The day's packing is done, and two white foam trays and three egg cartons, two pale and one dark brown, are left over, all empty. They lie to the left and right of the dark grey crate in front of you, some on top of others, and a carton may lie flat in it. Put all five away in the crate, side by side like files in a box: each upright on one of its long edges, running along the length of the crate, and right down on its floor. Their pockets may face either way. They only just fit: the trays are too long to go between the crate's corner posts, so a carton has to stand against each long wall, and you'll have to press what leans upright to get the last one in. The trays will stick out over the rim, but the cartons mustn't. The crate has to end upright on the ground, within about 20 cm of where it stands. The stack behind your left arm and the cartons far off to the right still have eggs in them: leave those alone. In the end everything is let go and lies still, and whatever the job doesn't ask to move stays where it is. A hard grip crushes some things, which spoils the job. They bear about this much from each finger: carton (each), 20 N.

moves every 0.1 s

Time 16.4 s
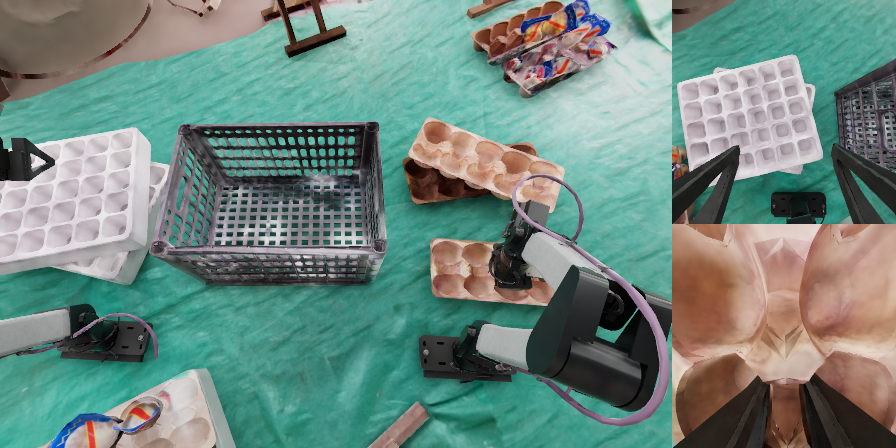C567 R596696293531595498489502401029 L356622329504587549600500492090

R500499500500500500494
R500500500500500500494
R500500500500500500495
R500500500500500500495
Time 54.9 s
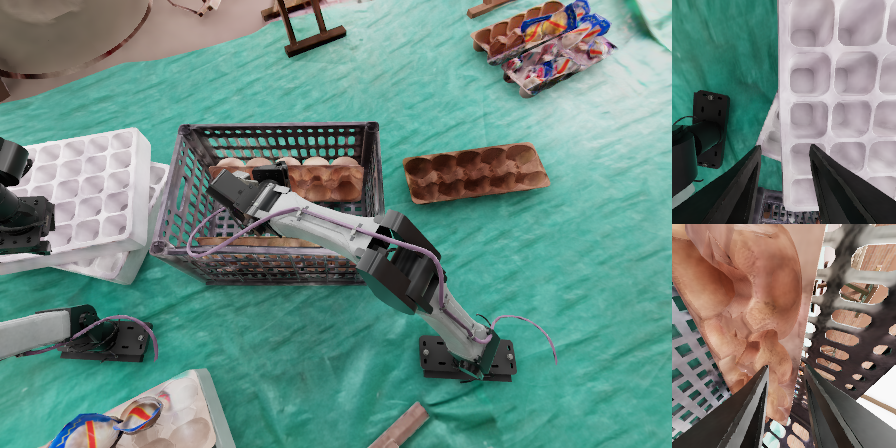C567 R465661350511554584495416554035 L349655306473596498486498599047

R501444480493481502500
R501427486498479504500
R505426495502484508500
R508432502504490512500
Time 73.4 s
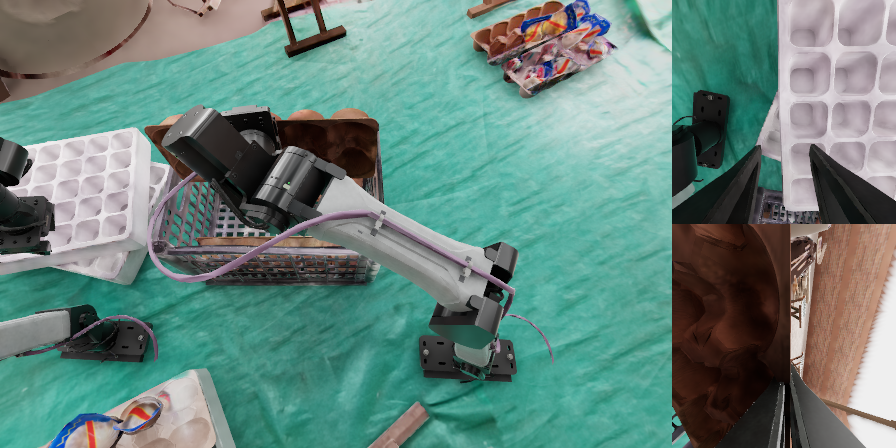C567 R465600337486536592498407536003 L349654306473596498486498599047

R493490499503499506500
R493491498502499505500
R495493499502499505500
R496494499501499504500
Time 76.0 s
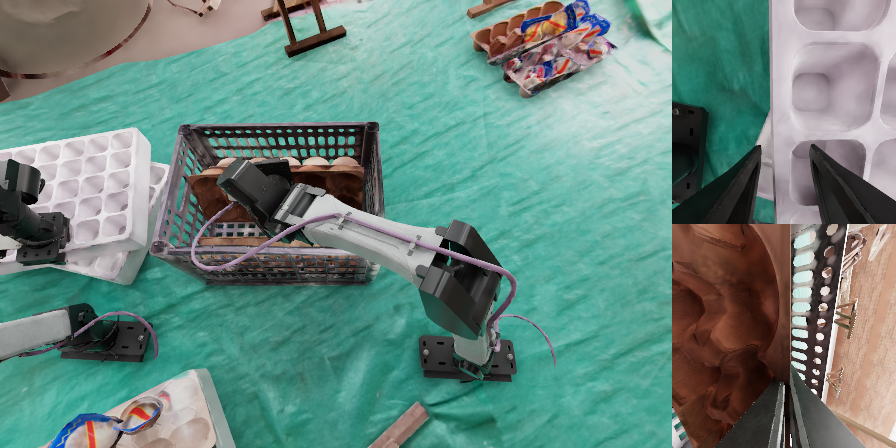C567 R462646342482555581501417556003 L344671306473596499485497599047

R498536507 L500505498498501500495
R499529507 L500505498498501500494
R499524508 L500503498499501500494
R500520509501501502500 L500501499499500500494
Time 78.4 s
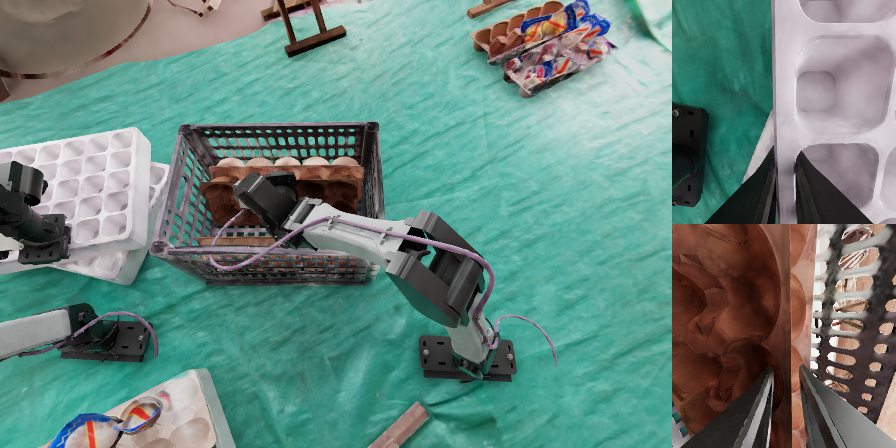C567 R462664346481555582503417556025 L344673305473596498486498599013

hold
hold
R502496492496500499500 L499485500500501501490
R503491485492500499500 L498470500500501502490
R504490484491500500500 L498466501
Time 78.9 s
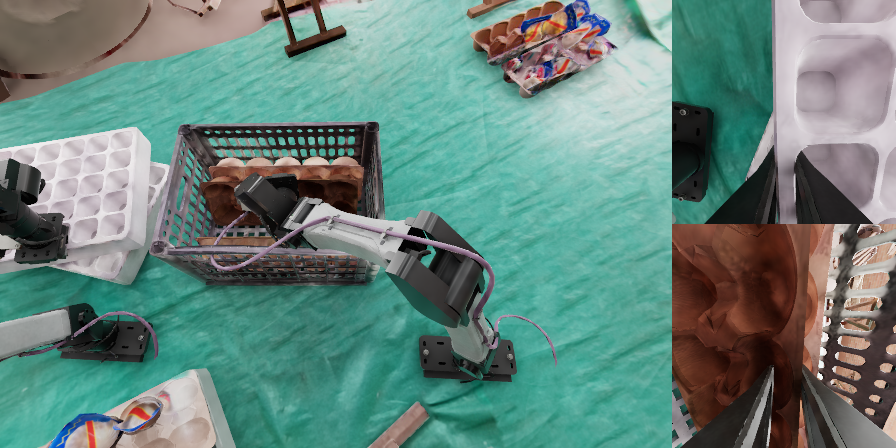C567 R463665345483559579500420560025 L344669305473596497486499599013

R505479482488501502507 L493459503503505507490
R505473477485500503507 L489456502503508510490
R505472479488500503500 L489464500503508510490
R505465477486501504500 L485459503504511514490
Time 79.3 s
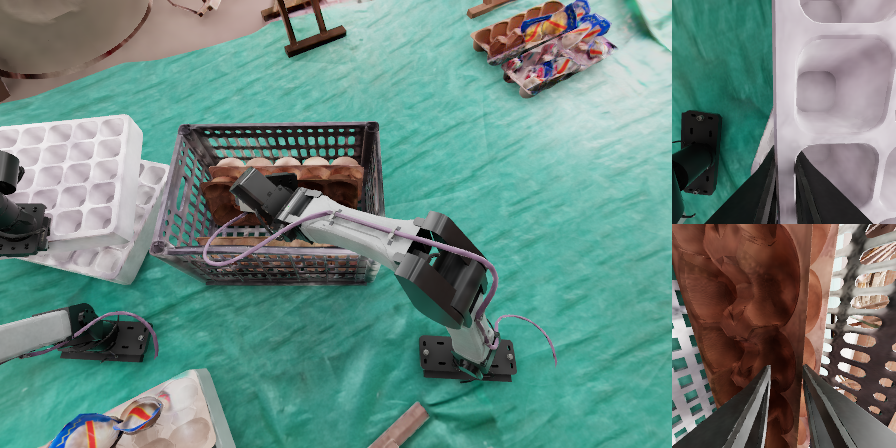C567 R464664341483568571500428569031 L342660306468595501492496600013

R506461476484501503500 L483457504504514517490
R506448478486501503507 L481448507505516521490
R508439479490501503507 L479443510507518523490
R515438482492502505507 L480441510506518524490
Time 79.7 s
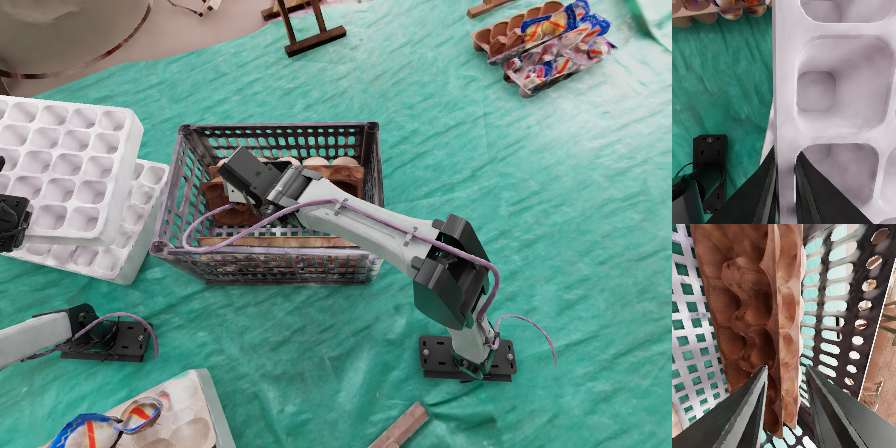C567 R462652338481574564502435576038 L338650307456589509506493600013

R520438484494504507500 L481440510506518525490
R528442487492506512506 L483438511505517525490
R534445490489508517500 L485436512506517526490
R541452493487509519505 L487436513506516525490
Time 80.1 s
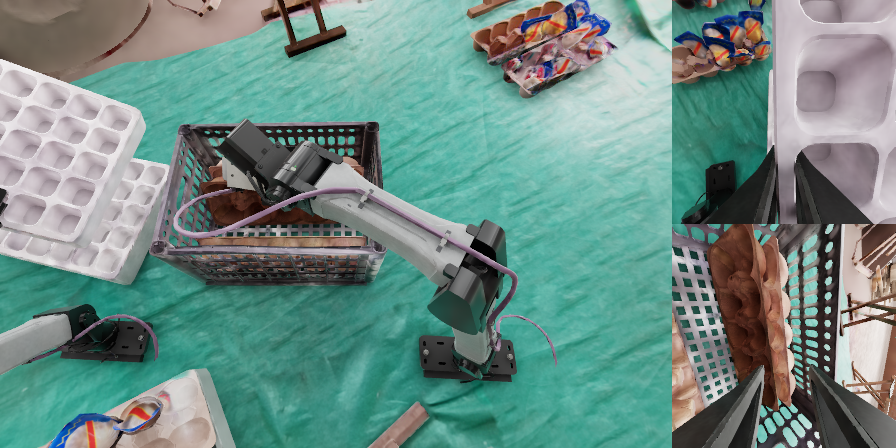C567 R468638336476577559512442581045 L334634309441577523529494595013

R544456494486510520500 L490437512507515525490
R533465491489508517500 L491447511507511520490
R533473487488507516500 L494446512508510519490
R536480486486507515500 L495443513508511519490
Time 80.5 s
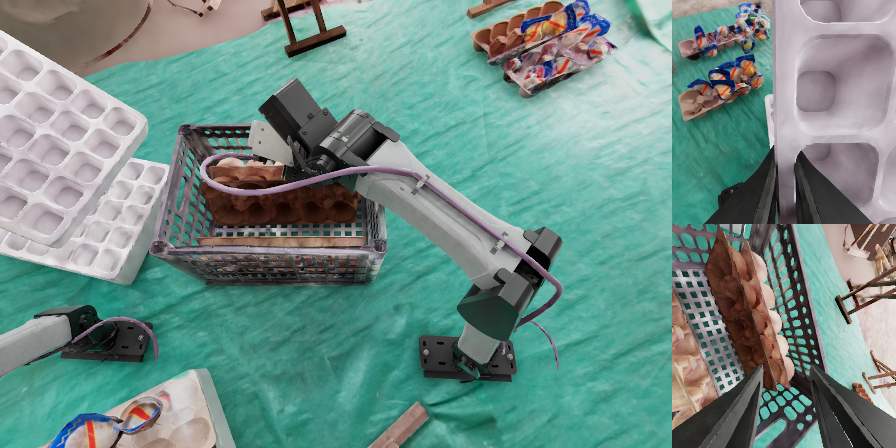C567 R479629337469578554529454584047 L332622312433566533544500590013

R533484486486506513500 L497447513509510517490
R538480487487508514508 L499444513510510518490
R540480485486508515508 L501442513510510519490
R535483483487507514500 L502444512510509517490
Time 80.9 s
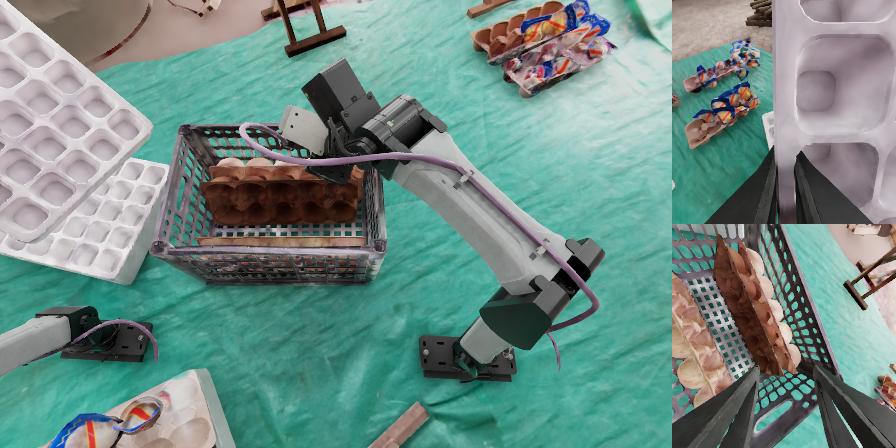C567 R491626337464581547541468586054 L333611315429556543556507583013

R537483483487508514500 L503441512511509517490
R537484481487508515500 L505440512510510517490
R533487480488507513500 L506444511510509515490
R535486479488507514507 L509442511510509515490
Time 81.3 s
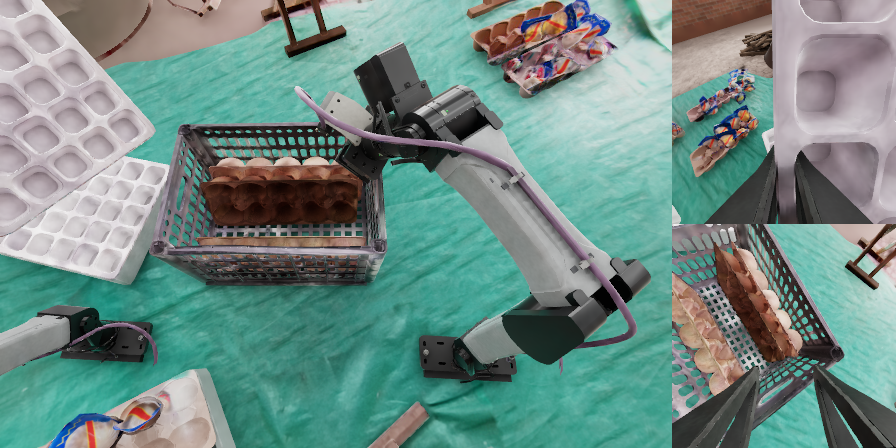C567 R503623335459581542552483583055 L335599318428545553564515575013

R535486477487508515507 L511441512510510516490
R531489477488507514500 L511445512509509514490
R532489476488508515500 L513445511509510514490
R531490475488508515500 L515443510509510514490
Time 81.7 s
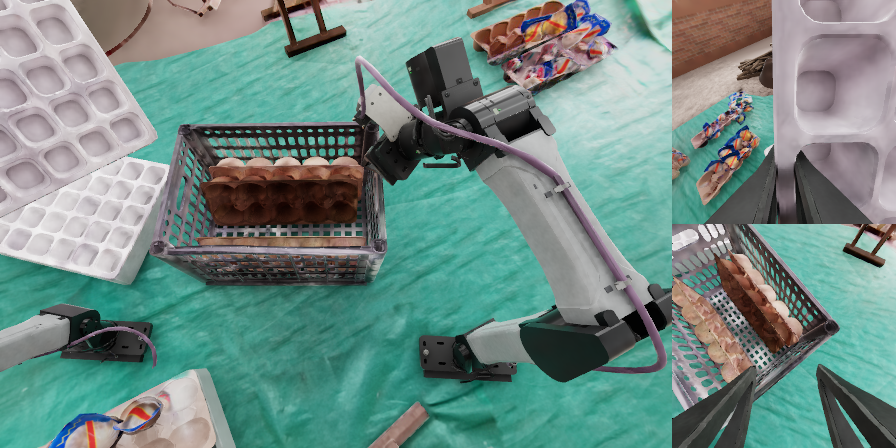C567 R514622332454580539562498578060 L340588322430535563571525566013

R527490475489507514500 L515447509510509513490
R528490475489508515507 L518446509510510513490
R528491473489508516507 L520446508509510513490
R524492474489507515500 L519448507509510510490
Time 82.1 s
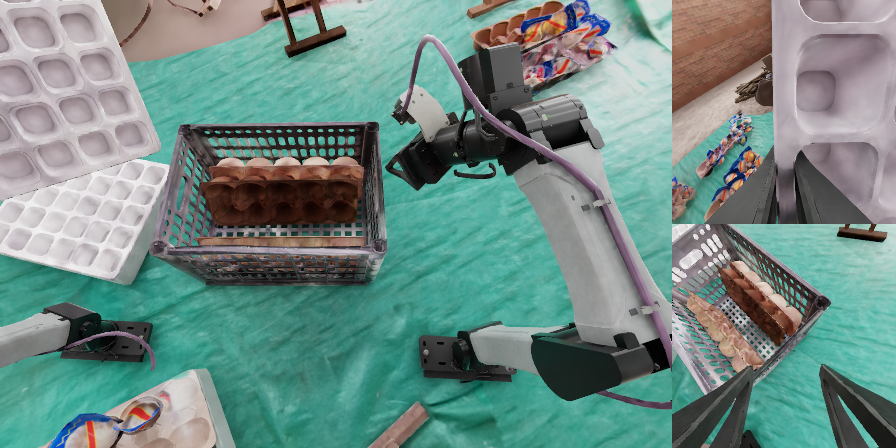C567 R525621329449577537570513570066 L346578325436525572575537554013

R524492473489508516500 L521448506509510510490
R522492472489508517500 L523449505509511511490
R518494472490507515500 L522454504508510509490
R519493472491508516507 L524454504508510509490
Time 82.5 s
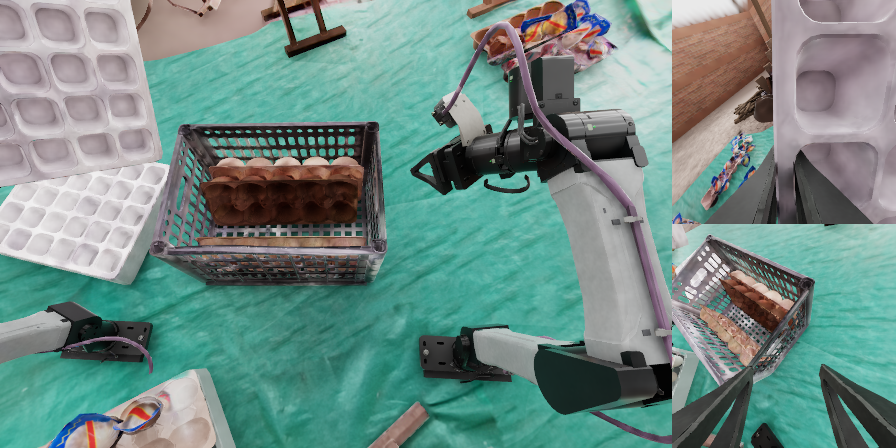C567 R535621325444574537575528560068 L354569328443518580576548543013

R519493472491509517507 L526452503508511509490
R515494474492507516500 L523457502508510507490
R515494474492508516500 L525458501508511508490
R514494473492509517500 L528458500507511509490
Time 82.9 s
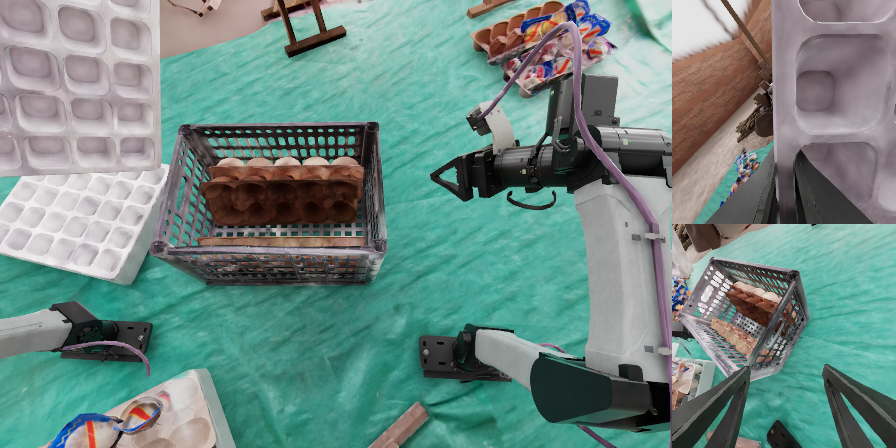C567 R543622321439569540578541548073 L363561331452512587574560532013

R510495474492507516500 L526461499508510506490
R512494474493508516507 L528461499508511506490
R511494474493509517507 L530462498507511507490
R507495475494507516500 L526464497507511505490
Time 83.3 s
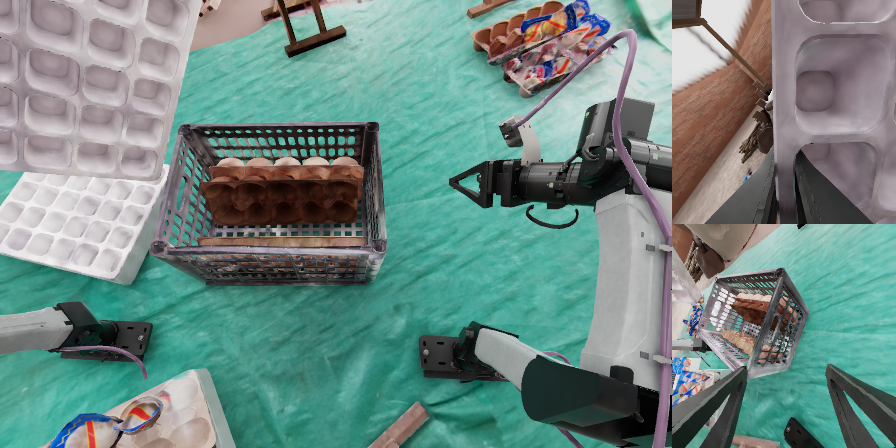C567 R551623317437564543577554533079 L374555332463507593568570521013

R500493479497503512500 L529465496507511506490
R491491484499498508500 L531466495507512507490
R488491487500497506500 L529468494507511505490
R490492488501497504500 L531469494507511505490
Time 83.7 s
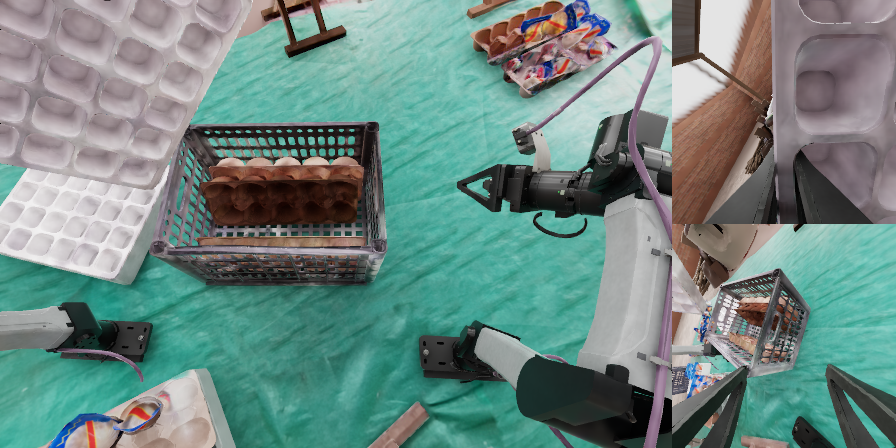C567 R552623315434561544575559529079 L385551332474504597559580512013

R491492489501498504500 L533469493507512505490
R491492489501498504500 L530471492507511504490
R493493490500498503500 L531472491507511504490
R495496493 L533473490507511505490
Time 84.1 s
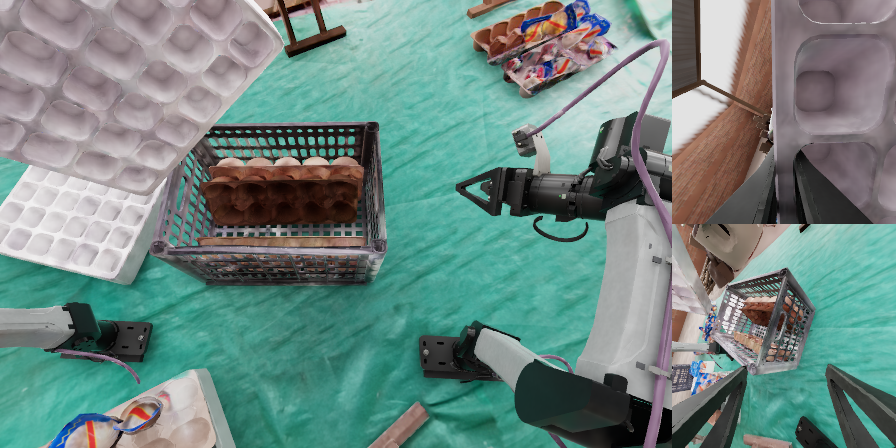C567 R551621313432559544573561531079 L397548332486502599548588505013

R498499497 L531474490507511503490
L533475489507511503490
L534477488506511504490
L534477487506511503490
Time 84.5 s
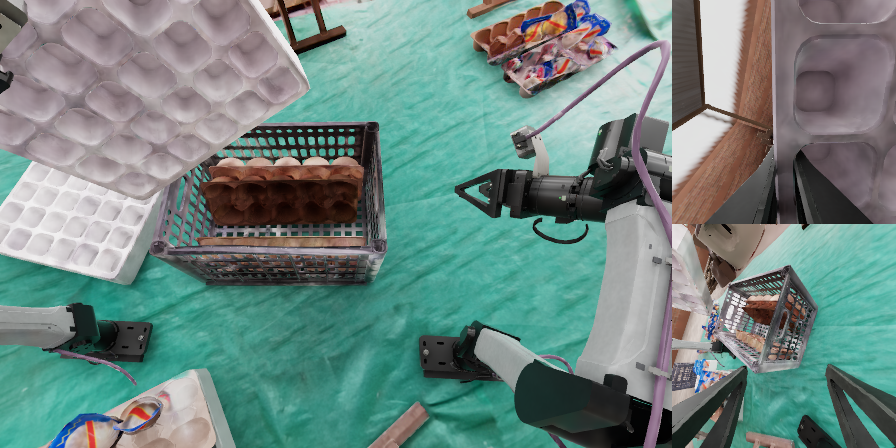C567 R550621312431559543572562531079 L408547330495500600536593501013

L535480486506511503490
L535483486506510504490
L537484485506511504490
L539487485506510504490
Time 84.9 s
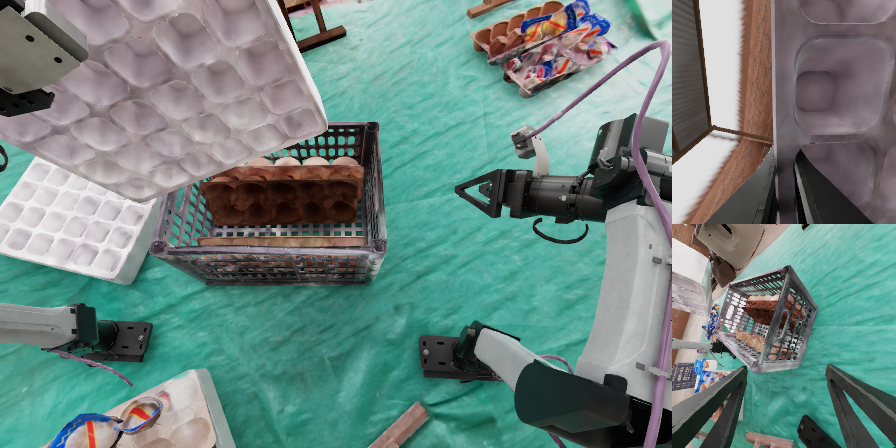C567 R550621312431559543572562531079 L422547326507499600520598499013

L539489485506510503490
L539490484506510503490
L526488487505508499490
L528493488505507500490
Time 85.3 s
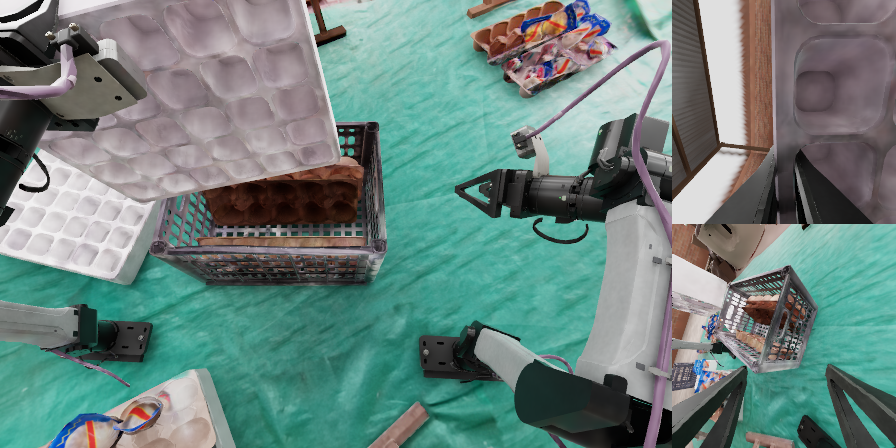C567 R550621312431559543572562531079 L433548323515499599510600500013

L531496487504508500490
L537500485504508501490
L531498487504507500490
L526498489503506499490
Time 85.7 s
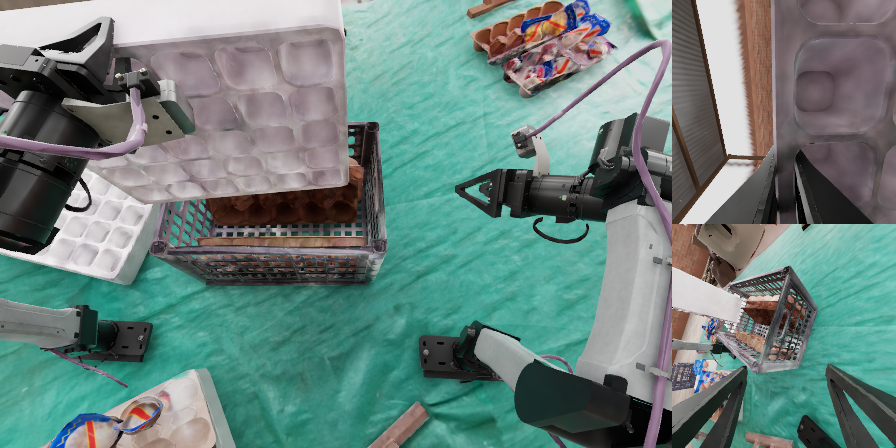C567 R550620312431559543572562531079 L444552320521499598499600501013

L520496491503505497490
L517494490503505495490
L516494491503505494490
L514494492502505494490
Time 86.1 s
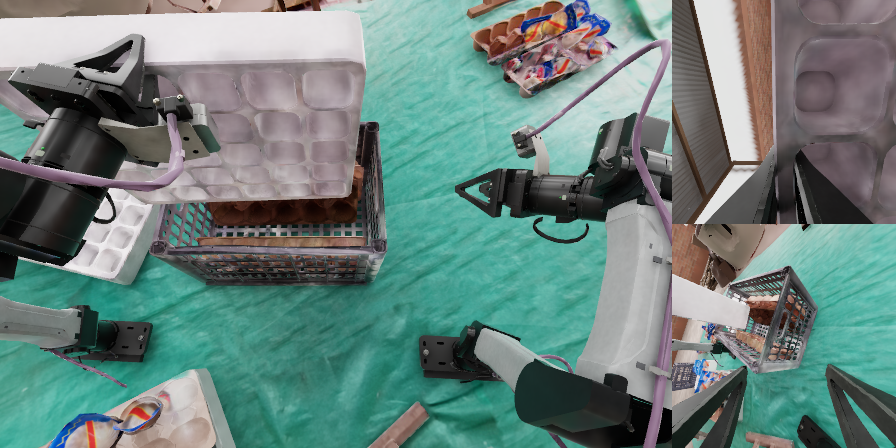C567 R550620312431559543572562531079 L450555318524499597493600502013

L512492493502504494490
L511492493502504493490
L511491493502504493490
L510491493502504493490
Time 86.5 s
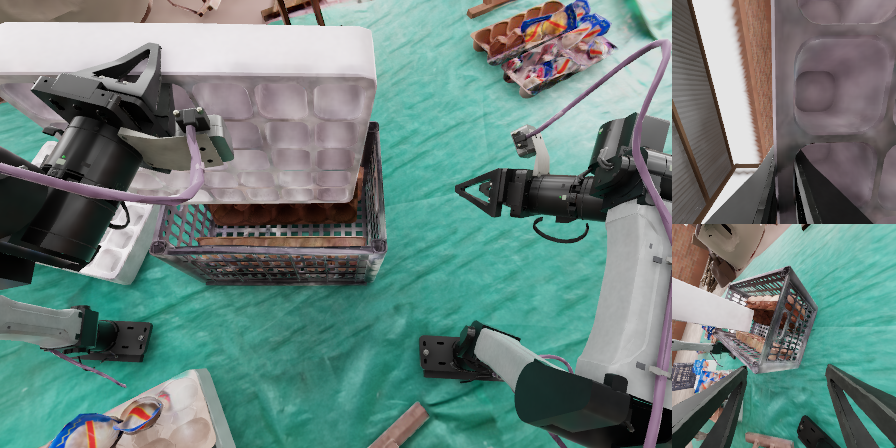C567 R550620312431559543572562531079 L452557317525500597490599503013

L510491493502504493490
L508490494502504492490
L506490494501503492490
L504489495501503491490
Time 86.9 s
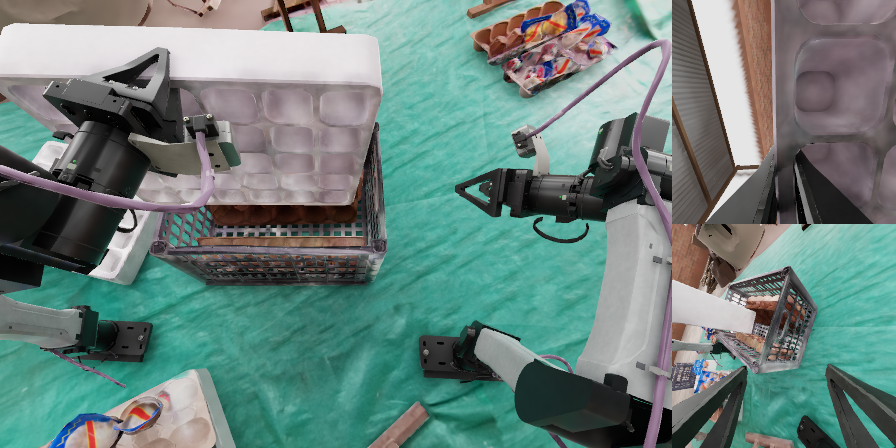C567 R550620312431559543572562531079 L454557316526500597488599503013

L504488495501503491490
L502487496501503491490
L501487496501503491490
L501487496501503491490
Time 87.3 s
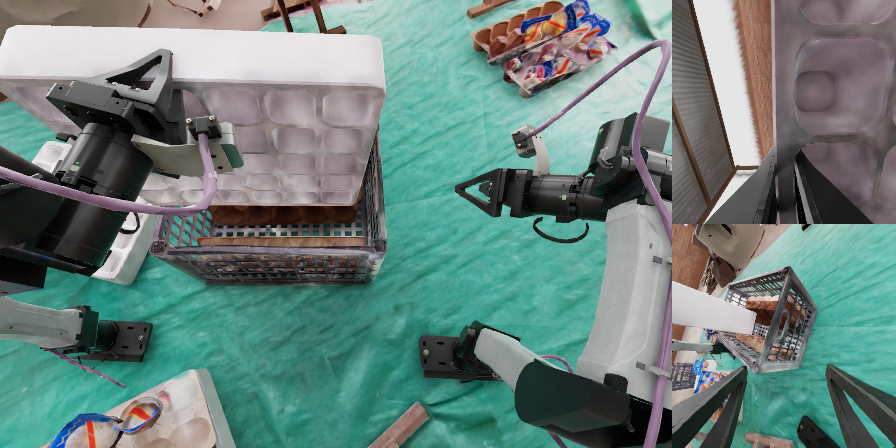C567 R550620312431559543572562531079 L455557316526499596490599504013

L501488497501503492490
L500490498501502494490
L500493499501501495490
L500496499
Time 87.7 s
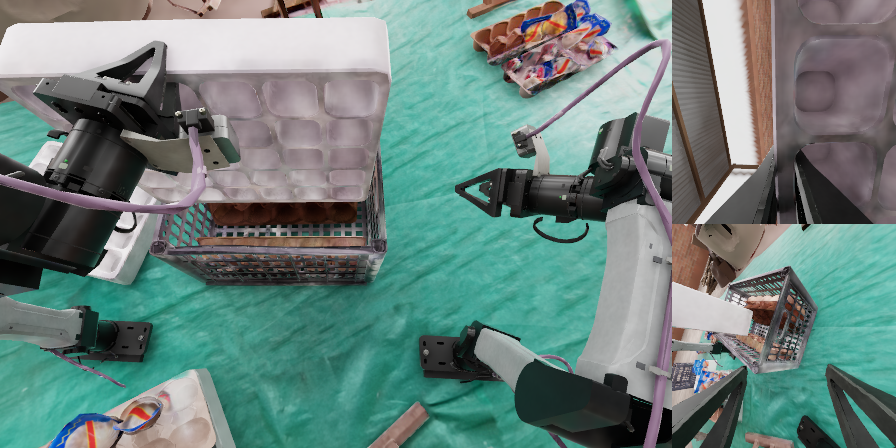C567 R550620312431559543572562531079 L455555316528496596496600505013

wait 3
L500502500
L500502500
L500502500
L500502500
L500502500
L500502500
L500502500
L500509500
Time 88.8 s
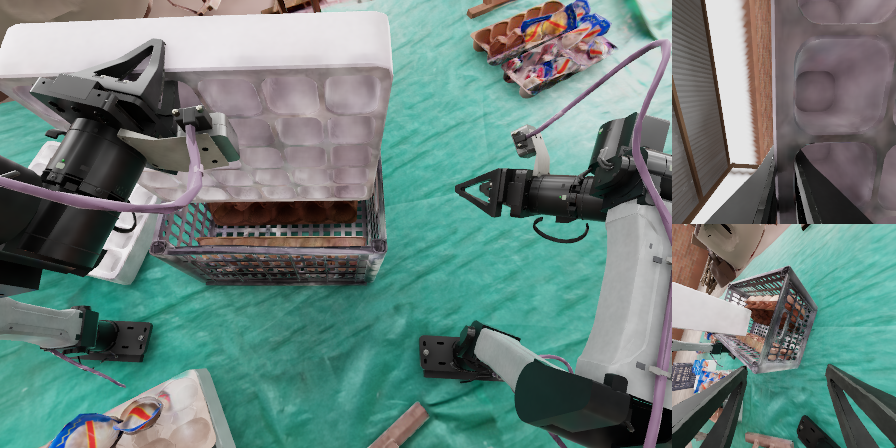C567 R550620312431559543572561531079 L455555315528496596497600505013

L500515500
L499517499
L495511498
L490506498500500495490
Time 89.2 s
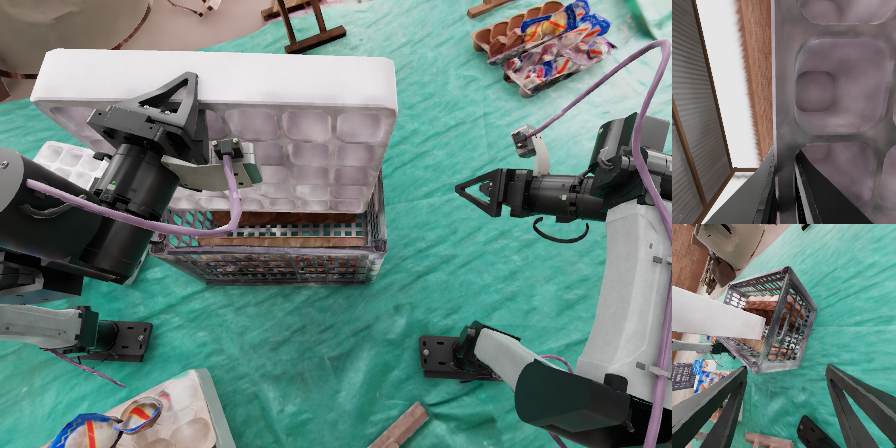C567 R550620312431559543572561531079 L458564315528499596491600504013

L488504498500500494490
L488508500499500494490
L491514502499500494490
L493521504498500494490
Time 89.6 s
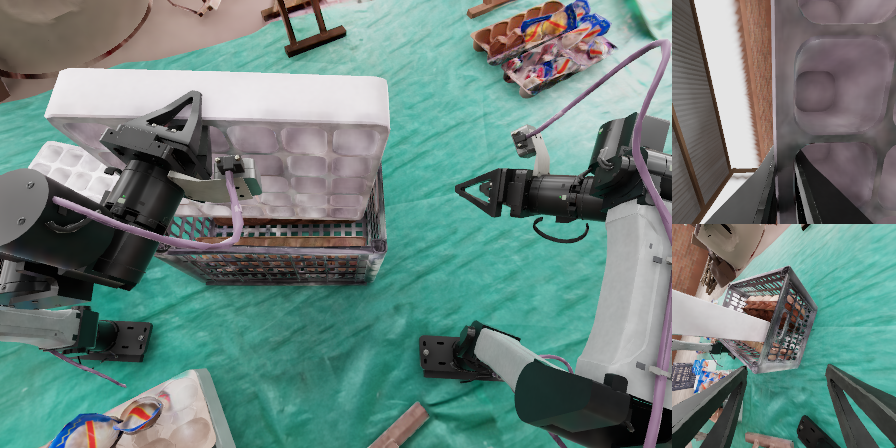C567 R550620312432559543572561531079 L457571315529500596491600503013

L493526506497499494490
L493529505497499494490
L491531505497499493490
L489522505498499492490
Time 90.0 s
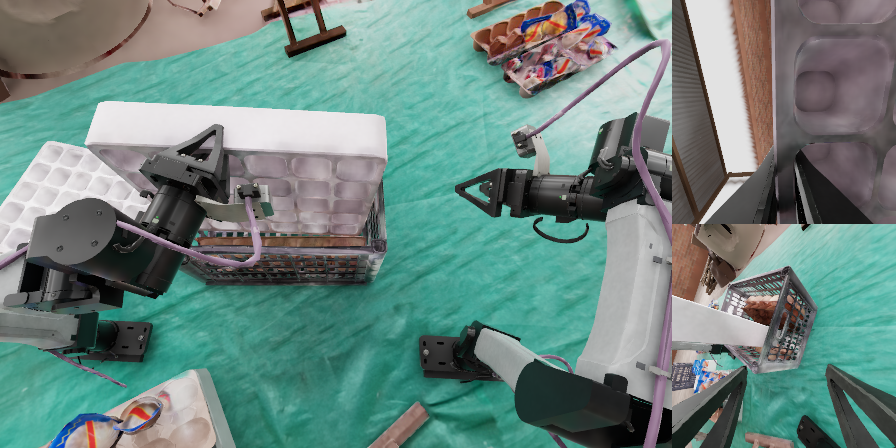C567 R550620312432559543572561531079 L458583315530503595489599500013

L489521504499498492490
L488523504499498492490
L489523503499498493490
L490527503499498493490
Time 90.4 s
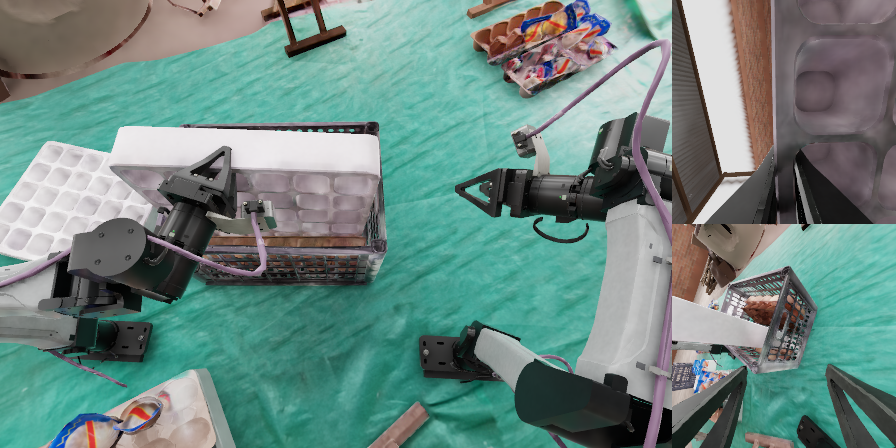C567 R550620312432559543572561531079 L457596316530504595491600498013

L492529502499498494490
L492525501499498494490
L493525499500499495490
L494527498500499495490
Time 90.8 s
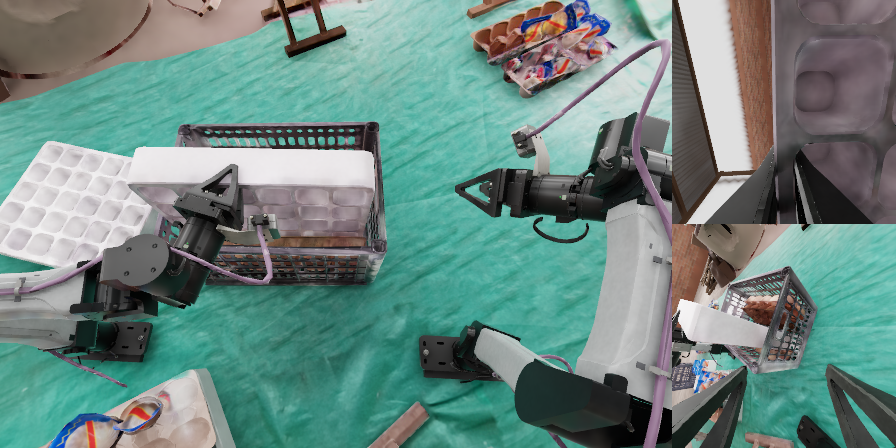C567 R550620312432559543572561531079 L455608316529505596492600497013

L495525498500499496490
L496519498500498496490
L498512498501498497490
L499512498
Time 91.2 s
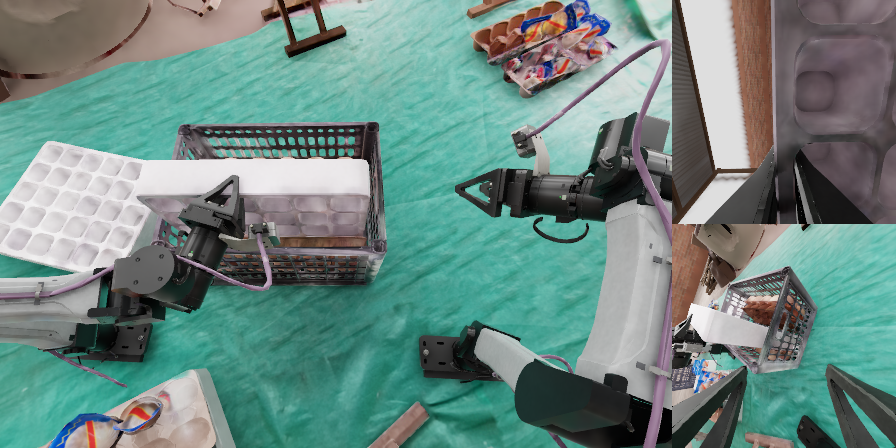C567 R550620312432559543572561531079 L454613315529504596496600497013

L500511503500500499490
L501511508500501500490
L501511515500503500490
L503511519499505501490
